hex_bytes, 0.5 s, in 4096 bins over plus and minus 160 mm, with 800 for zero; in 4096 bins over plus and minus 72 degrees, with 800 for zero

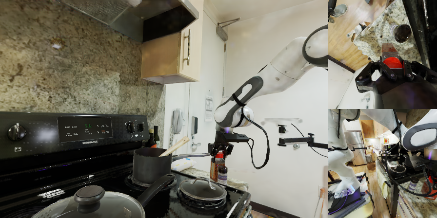R 304 244 899, -6 98 20, -96 0 -28, 58. Camera 295, 0 -2 100, 100 -5 0

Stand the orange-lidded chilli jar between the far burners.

7437A01667DD806750CC6
